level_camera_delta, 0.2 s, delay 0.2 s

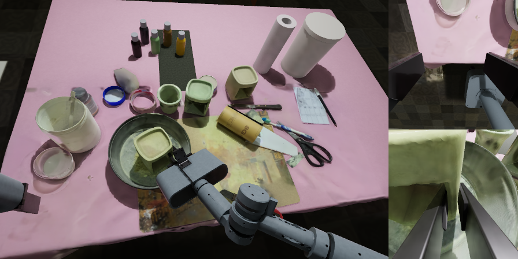R -9 571 224, -45 56 70, 84 0 54, 12. L -289 421 45, -3 100 1, 99 3 13, 87. Camera 615, 10 88 46, 99 -11 0

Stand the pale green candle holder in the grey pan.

R498499499500499501544 L500500500500500500500
